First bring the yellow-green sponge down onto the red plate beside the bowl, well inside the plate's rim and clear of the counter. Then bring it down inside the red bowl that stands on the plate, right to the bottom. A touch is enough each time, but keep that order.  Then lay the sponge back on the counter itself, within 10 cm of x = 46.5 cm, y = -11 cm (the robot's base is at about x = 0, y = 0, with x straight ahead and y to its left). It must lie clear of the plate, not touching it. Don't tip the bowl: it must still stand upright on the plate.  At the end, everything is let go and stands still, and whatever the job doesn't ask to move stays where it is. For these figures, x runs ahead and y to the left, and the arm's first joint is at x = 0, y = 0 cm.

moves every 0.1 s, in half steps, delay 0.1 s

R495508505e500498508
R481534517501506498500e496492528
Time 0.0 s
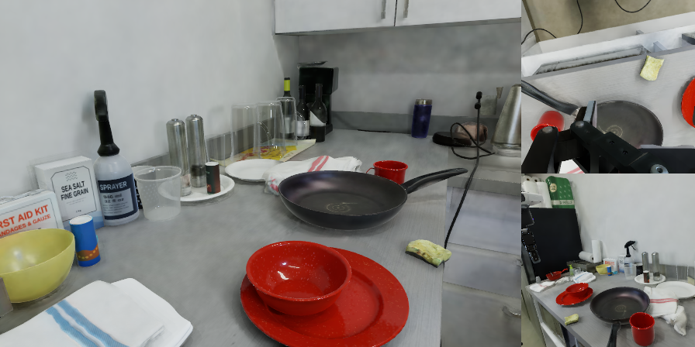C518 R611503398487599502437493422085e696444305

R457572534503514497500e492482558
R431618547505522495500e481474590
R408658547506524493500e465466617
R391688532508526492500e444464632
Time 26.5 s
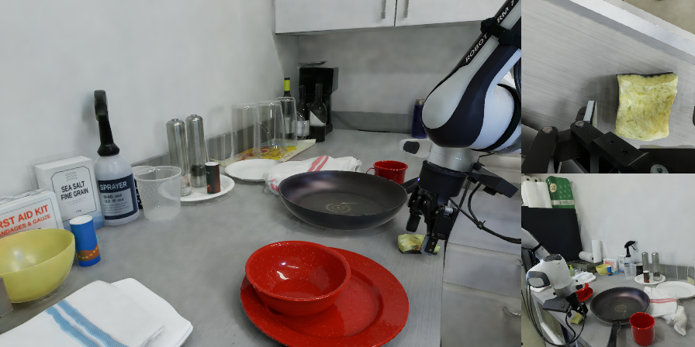C518 R573588398481598502490500401085e628441333

hold
hold
R504470499
R511444497
R517406490
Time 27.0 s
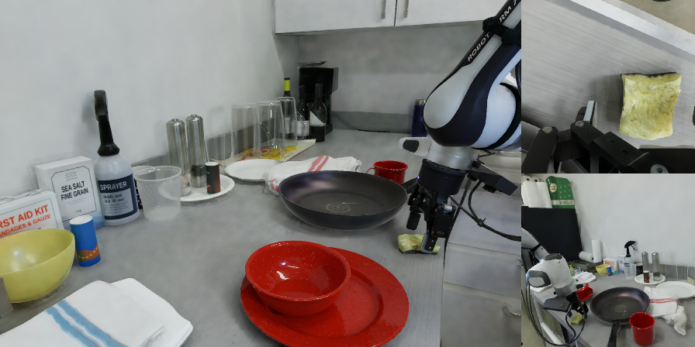C518 R574585401484599504490502401085e633440335

R519382476496500507500e769470586
R519380468495500511500e769482576
R520372472494500513500e757496554
R515388483496502513500e709502532
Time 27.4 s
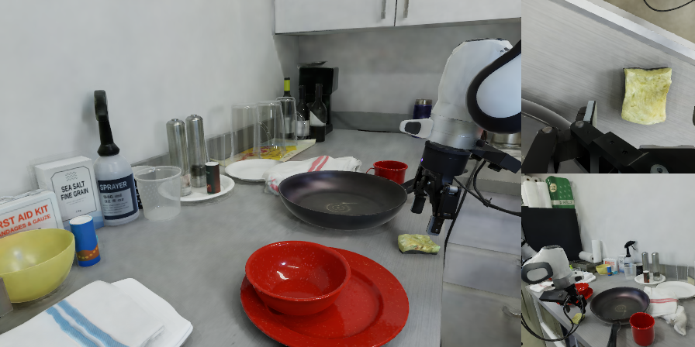C518 R576576399486599503491501400085e653437341

R511412491498502514500e653506512
R506450487497502510500
R503484482
R501502482
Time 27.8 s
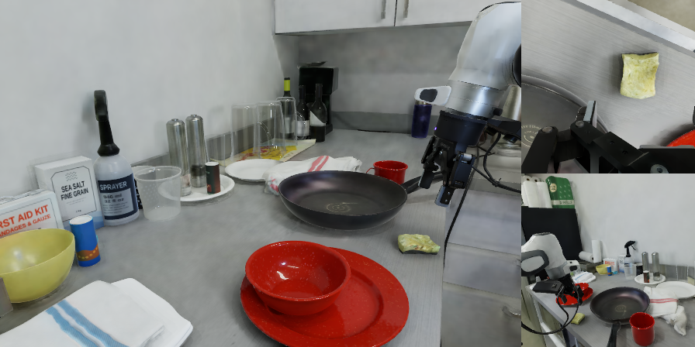C518 R578563400478598502489499401085e672437344

R502508486500498494500
R503508490500498494500
R503508497
R504506501
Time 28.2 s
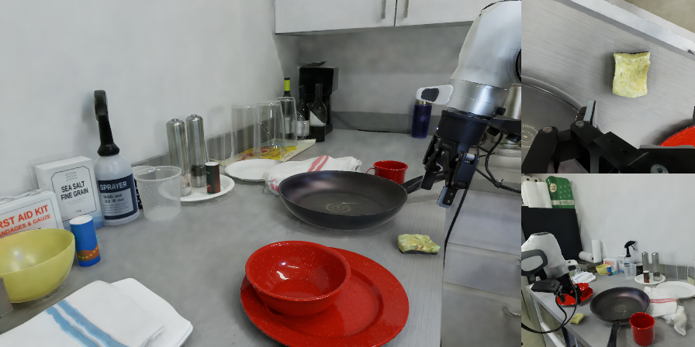C518 R577564397479598501490499401085e673437344

R503504505
R501502504
R501500504
R499498504
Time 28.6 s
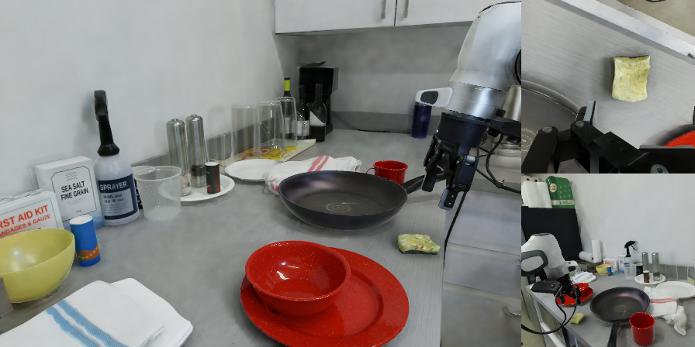C518 R578565397481598501490499401085e672437343

R497496503
R497496503
R497496503
hold
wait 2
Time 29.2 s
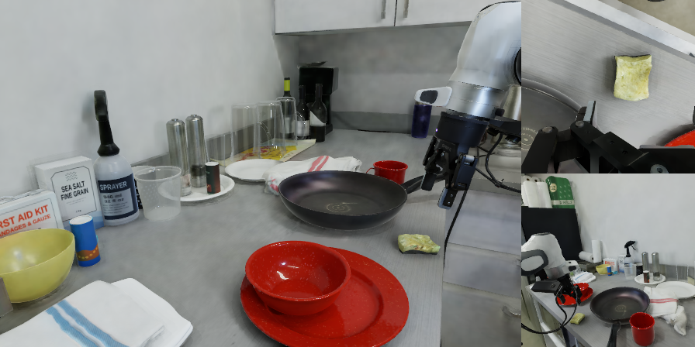C518 R578564398481598502490500401085e672437343

hold
hold
hold
hold
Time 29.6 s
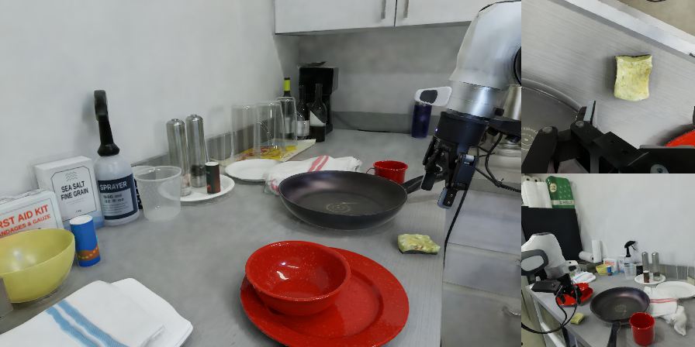C518 R578564398481598502490500401085e672437343

hold
hold
hold
hold
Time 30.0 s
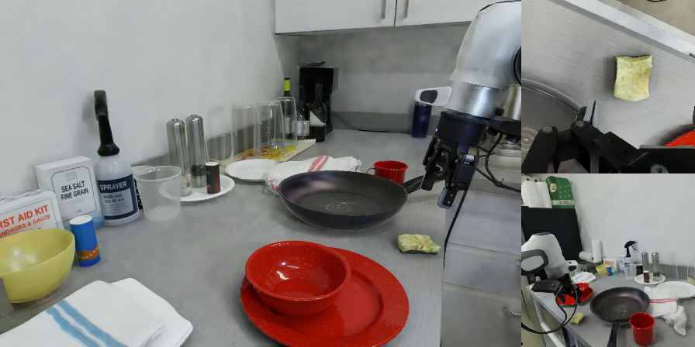C518 R578564398481598502490500401085e672437343

hold
hold
hold
hold
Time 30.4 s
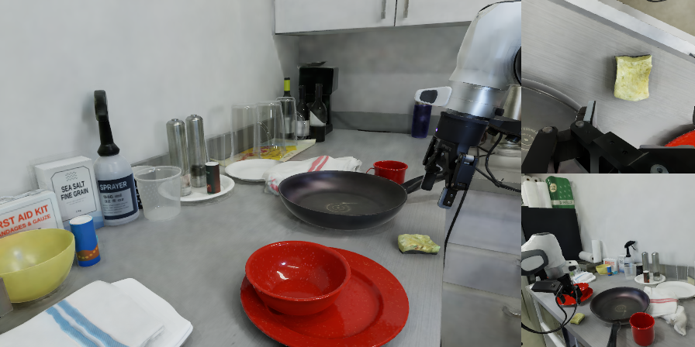C518 R578564398481598502490500401085e672437343

done
